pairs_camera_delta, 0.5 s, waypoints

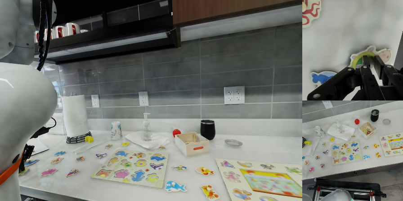R -592 311 551, 7 99 11, -15 12 -98, 12. Camera 352, -7 -99 -11

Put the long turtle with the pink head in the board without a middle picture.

position x=+50 y=-57 z=-6 rotation rx=+1.4 ry=+17.7 rz=+0.3 grip=-12
